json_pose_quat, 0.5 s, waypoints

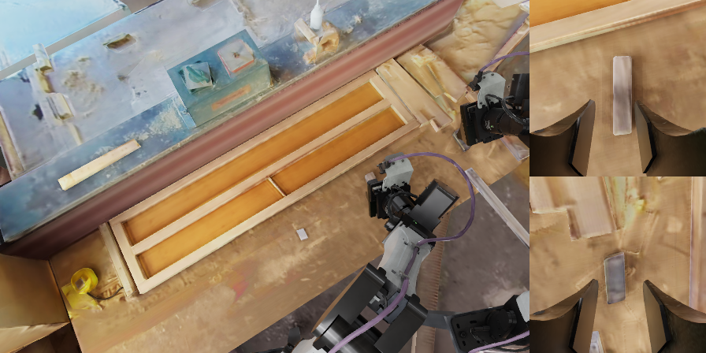R 458 -322 49, 56 6 -82, 15 -99 3, 46. L 348 -49 47, 80 8 -59, 9 -100 -2, 41. Camera 135 205 899, 34 1 -94, -18 -98 -8
{"right": {"position": [0.458, -0.322, 0.049], "rotation": [0.010, -0.952, -0.076, -0.297], "gripper": 0.046}, "left": {"position": [0.348, -0.049, 0.047], "rotation": [0.028, -0.892, -0.037, -0.450], "gripper": 0.041}}

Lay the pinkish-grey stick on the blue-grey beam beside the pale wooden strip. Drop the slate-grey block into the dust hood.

{"right": {"position": [0.456, -0.319, 0.053], "rotation": [0.030, -0.951, -0.091, -0.294]}, "left": {"position": [0.354, -0.055, 0.054], "rotation": [0.028, -0.888, -0.039, -0.458], "gripper": 0.042}}
